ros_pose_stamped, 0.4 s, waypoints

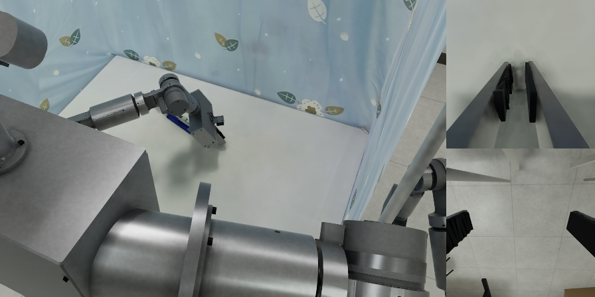R 336 -544 106, -3 -1 -100, 100 -2 -3, 96. L 572 -16 28, 26 -41 -87, -86 -51 -2, 12. Camera -243 -385 1065, 58 26 -77, 41 -91 0
right_pose: {position: {x: 0.3363, y: -0.5442, z: 0.1059}, orientation: {x: -0.715, y: -0.699, z: 0.016, w: 0.008}}
right_gripper: {position: 0.0960}
left_pose: {position: {x: 0.5720, y: -0.0156, z: 0.0281}, orientation: {x: 0.839, y: -0.482, z: 0.223, w: 0.115}}
left_gripper: {position: 0.0123}

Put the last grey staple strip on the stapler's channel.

left_pose: {position: {x: 0.6015, y: 0.0947, z: 0.0633}, orientation: {x: 0.742, y: -0.626, z: 0.172, w: 0.166}}
left_gripper: {position: 0.0085}
